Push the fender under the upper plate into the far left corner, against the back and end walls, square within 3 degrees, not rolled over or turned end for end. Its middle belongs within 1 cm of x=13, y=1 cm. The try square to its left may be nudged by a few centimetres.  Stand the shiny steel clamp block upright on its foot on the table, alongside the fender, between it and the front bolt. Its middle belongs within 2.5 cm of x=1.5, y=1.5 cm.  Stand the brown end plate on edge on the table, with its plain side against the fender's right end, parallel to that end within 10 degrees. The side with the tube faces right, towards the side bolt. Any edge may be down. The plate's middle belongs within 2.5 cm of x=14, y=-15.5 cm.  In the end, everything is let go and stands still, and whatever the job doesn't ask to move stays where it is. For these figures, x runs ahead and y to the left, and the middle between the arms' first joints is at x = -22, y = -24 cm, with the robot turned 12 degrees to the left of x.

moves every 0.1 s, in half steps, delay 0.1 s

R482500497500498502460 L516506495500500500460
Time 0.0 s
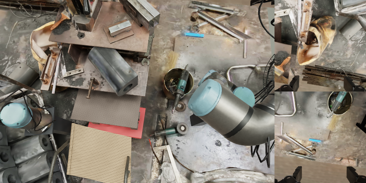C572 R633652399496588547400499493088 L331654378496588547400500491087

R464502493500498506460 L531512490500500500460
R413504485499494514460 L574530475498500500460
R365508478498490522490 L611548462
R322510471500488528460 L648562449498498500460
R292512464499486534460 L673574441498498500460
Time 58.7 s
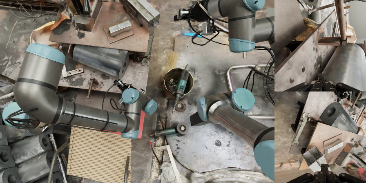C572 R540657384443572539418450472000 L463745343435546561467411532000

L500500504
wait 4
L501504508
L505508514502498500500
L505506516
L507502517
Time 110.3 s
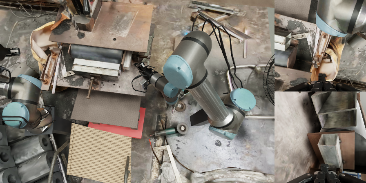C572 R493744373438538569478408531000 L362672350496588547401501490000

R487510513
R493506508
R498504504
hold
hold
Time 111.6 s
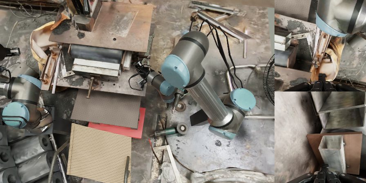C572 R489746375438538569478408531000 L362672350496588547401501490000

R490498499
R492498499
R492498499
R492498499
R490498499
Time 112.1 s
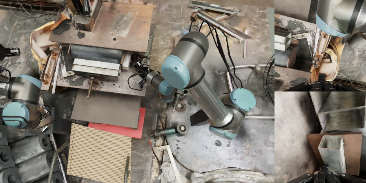C572 R488746376438538569478408531000 L362672350496588547401501490000

R492498499
R492498499
R490498499
R500500500
hold
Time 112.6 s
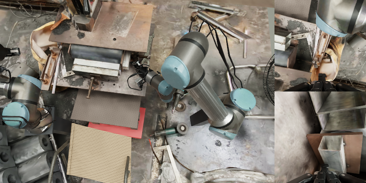C572 R488746376439538569477408531000 L362672350496588547401501490000

R502500498
R504498498
R504498496
R504498496
hold
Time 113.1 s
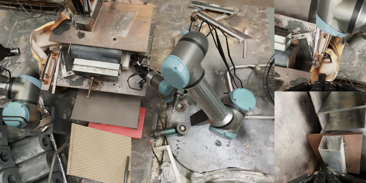C572 R488746376438538569478408531000 L362672350496588547401501490000

hold
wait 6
R502498498
R508498497
R515494491
R519492487
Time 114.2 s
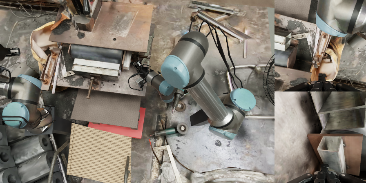C572 R489746375438538569478408531000 L362672350496588547401501490000

R532478470
R545464455
R555442440500502500540
R560424428500502500540
R560392416500502500540
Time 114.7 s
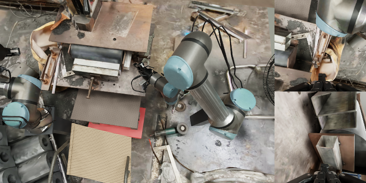C572 R494742370438538569478408531000 L362672350496588547401501490000

R559364406500500500540
R558348402500500498540
R556340400500500498540
R546364415500500500540
R539390431500500500540
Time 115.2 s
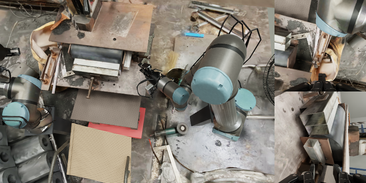C572 R503720355439538569477408531051 L362672350496588547401501490000

R528428454500500500537
R516456473500500500523
R509478487500500500510
R504490494500500500507
R502496496
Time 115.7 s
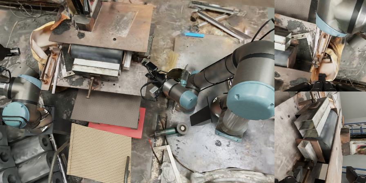C572 R506711350438538569478408531088 L362672350496588547401501490000

hold
hold
hold
hold
hold
L500500500500500500540
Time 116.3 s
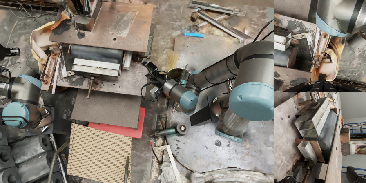C572 R506711350438538569478408531088 L362672350496588547401501490000

L500500500500500500540
L500500500500500500540
L500500500500500500540
L500500500500500500540
L500500500500500500540
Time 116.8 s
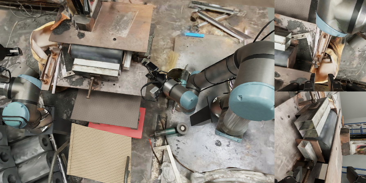C572 R506711350438538569478408531088 L362672350496588547401501490034

L500500500500500500540
L500500500500500500540
L500500500500500500533
L500500500500500500519
L500500500500500500508
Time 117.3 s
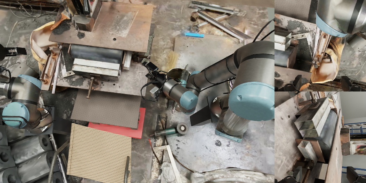C572 R506711350438538569478408531088 L362672350496588547401501490080

L500500500500500500507
hold
hold
hold
hold
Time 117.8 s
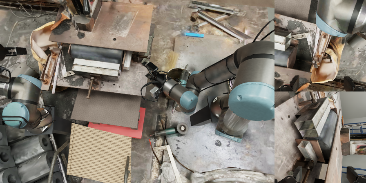C572 R506711350438538569478408531088 L362672350496588547401501490087

hold
hold
hold
hold
hold
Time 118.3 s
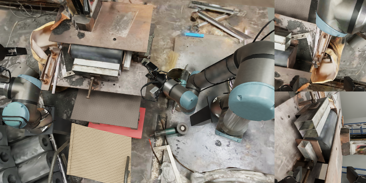C572 R506711350438538569478408531088 L362672350496588547401501490087

hold
hold
hold
hold
hold
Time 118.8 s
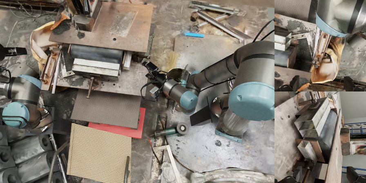C572 R506711350438538569478408531088 L362672350496588547401501490087

done
